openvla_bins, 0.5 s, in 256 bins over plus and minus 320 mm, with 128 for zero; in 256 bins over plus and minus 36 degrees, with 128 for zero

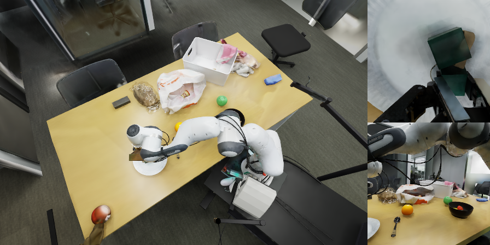R -246 198 1212, 1 46 89, -100 1 1, 32. Camera 1194, 0 -45 -89

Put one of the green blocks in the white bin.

128 128 128 127 128 128 0
